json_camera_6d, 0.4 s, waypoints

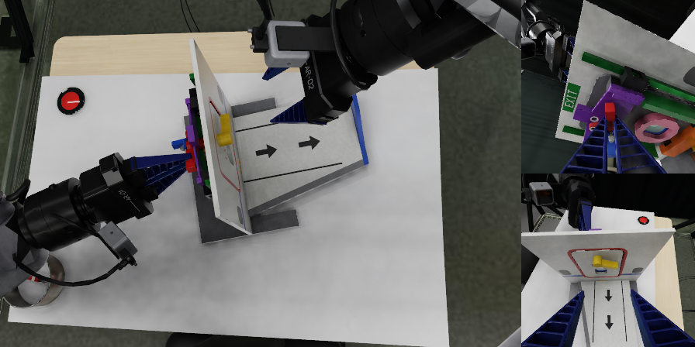R 15 -101 618, -66 28 70, -17 -96 23, 61. L -106 -17 679, 93 -36 0, 22 56 80, 10. Camera 856, -13 -21 -97
{"right": {"position": [0.015, -0.101, 0.618], "rotation": [-0.734, -0.038, -0.678, -0.166, -0.958, 0.234], "gripper": 0.061}, "left": {"position": [-0.106, -0.017, 0.679], "rotation": [0.285, 0.746, -0.602, 0.219, 0.561, 0.798], "gripper": 0.010}}

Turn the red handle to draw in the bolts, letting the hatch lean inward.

{"right": {"position": [0.015, -0.100, 0.618], "rotation": [-0.736, -0.038, -0.676, -0.165, -0.958, 0.234], "gripper": 0.060}, "left": {"position": [-0.108, -0.021, 0.673], "rotation": [0.238, 0.612, -0.754, 0.237, 0.717, 0.656], "gripper": 0.000}}
